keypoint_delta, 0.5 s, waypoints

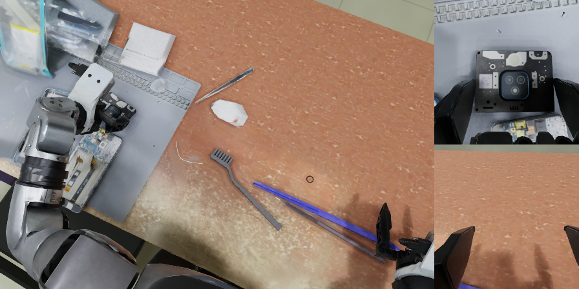R 316 642 89, 20 35 91, 97 5 -23, 81. L -206 705 299, 32 85 41, 80 -2 -59, 69. Camera 731, 0 95 31, 100 0 0

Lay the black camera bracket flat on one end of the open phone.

R500500500 L500487502495498507512498496
